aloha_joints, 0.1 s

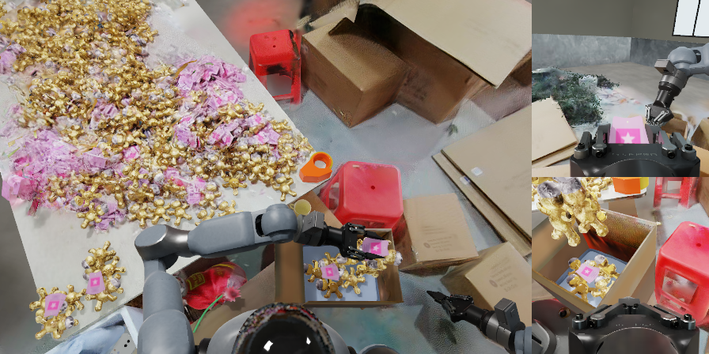R joints -137 46 96 105 37 -16 -67, 199 -479 404, 46 46 -75, 57 -81 -15, 0. L joints 6 -68 38 -113 -58 33 17, 290 -282 584, -11 -96 -26, -99 10 5, 49. Camera 78 20 1470, 42 2 -91, 5 -100 0
[0.103, -1.186, 0.668, -1.965, -1.017, 0.570, 0.300, 0.48, -2.394, 0.801, 1.668, 1.838, 0.643, -0.271, -1.174, 0.00]

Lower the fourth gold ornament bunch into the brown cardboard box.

[0.103, -1.186, 0.668, -1.965, -1.017, 0.570, 0.301, 0.08, -2.394, 0.801, 1.668, 1.838, 0.643, -0.271, -1.174, 0.00]
